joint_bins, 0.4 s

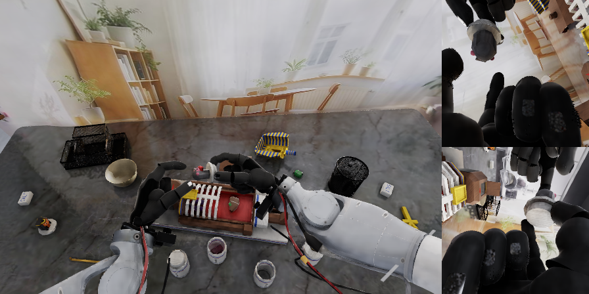R joints -49 -50 12 -78 44 -31 0, 456 2 209, -18 89 41, -84 -36 41, 32, tips -18 -126 218, -3 -162 200, -6 -114 116, 1 -118 100, 4 -112 83. L joints 83 -47 -33 -106 -9 -1 54, 430 65 219, 36 -90 25, 93 31 -21, 47, tips -27 139 199, -17 193 193, -14 134 98, -5 130 90, 3 129 80. Camera 93 -19 711, 66 1 -75, -1 -100 -2

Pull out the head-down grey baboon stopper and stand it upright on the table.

128 128 128 128 128 128 128 0 128 128 128 128 128 128 128 128 128 128 128 128 128 128 128 122 114 131 136 132 133 127 138 128 128 128 128 128 128 128 128 128 128 128 128 128 128 128
